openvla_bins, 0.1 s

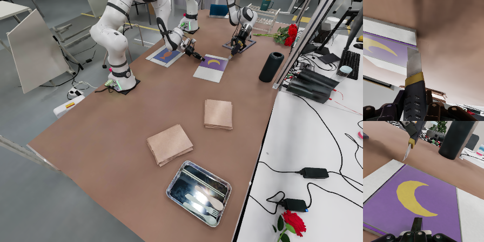R 190 -526 1310, 86 50 7, -20 46 -86, 0. L 435 -573 1257, -46 89 -4, 89 46 3, 32. Camera 767, -1 -59 -80

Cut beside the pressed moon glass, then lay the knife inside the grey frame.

128 128 128 128 128 128 0 132 126 123 129 126 130 0
